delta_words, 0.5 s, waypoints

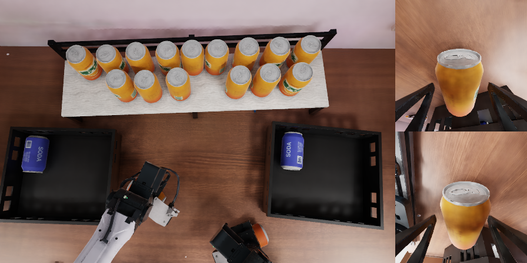R 136 803 -175, 16 99 5, -40 1 92, 92. L -167 801 -41, -11 99 7, -54 0 -84, 92. Camera 849, -1 98 19, 100 1 0

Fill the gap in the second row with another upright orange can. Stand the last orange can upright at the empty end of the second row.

R right 3 down 13 near 1 tipnear 1 open 1 L left 2 down 16 away 2 tipnear 1 cw 1 tipleft 1 open 1
